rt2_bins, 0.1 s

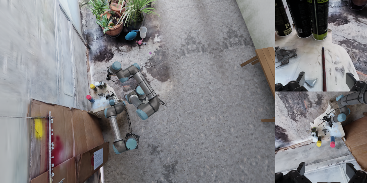R 379 -363 866, 46 4 -89, -2 100 3, 87. L 511 -286 40, 38 -48 -79, -79 -62 0, 88. Camera -24 74 2235, 4 -22 -97, -98 -18 0

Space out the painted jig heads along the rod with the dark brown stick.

0 128 128 128 128 128 128 1 128 128 128 128 128 128 0
